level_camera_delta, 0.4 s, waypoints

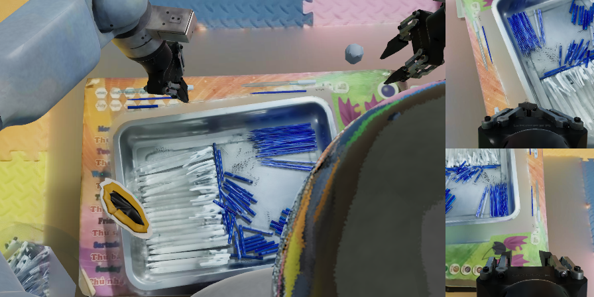R 270 1007 536, -41 91 -3, -6 0 100, 45. L -63 1045 498, 28 96 -7, -25 0 -97, 2. Camera 1130, 0 93 36, 100 0 0

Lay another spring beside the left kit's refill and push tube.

R499500500500500500501 L475515520500465500498
